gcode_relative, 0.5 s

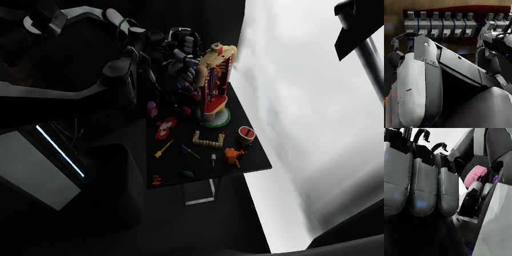R 522 83 233, 32 -48 -82, -80 -61 4, 9, tips 52 94 71, 53 61 75, 28 80 14, 41 79 -2, 54 79 -14. L 504 103 96, 5 -78 -63, 18 -61 77, 59, tips 38 -116 76, 38 -32 79, 23 -73 15, 37 -72 0, 53 -72 -12. Camera 352 -564 630, 14 64 -76, 97 -23 -2

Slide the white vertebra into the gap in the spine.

T1 G91 G1 X1.4 Y-7.3 Z0.1 A-1.1 B4.6 C-1.6 S0.0
T2 G91 G1 X0.0 Y0.0 Z0.0 A0.0 B0.0 C0.0 S56.9
